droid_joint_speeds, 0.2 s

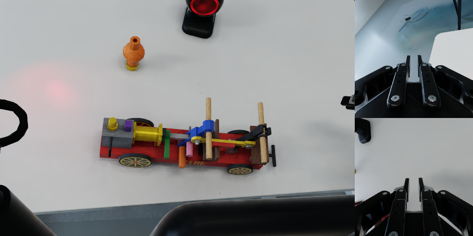R joints 47 -73 9 92 137 -26 3, 372 -348 141, 48 36 -80, -26 -81 -53, 18. L joints -136 43 100 -125 -126 -38 -43, 375 494 302, 75 51 -42, 32 -83 -45, 15. Camera 3 197 883, 41 -18 -89, -9 -98 16

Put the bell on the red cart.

[0.19, 0.15, 0.00, -0.19, -0.02, 0.15, 0.81, 0.72, 0.00, 0.00, 0.00, 0.00, 0.00, 0.00, 0.00, 0.83]
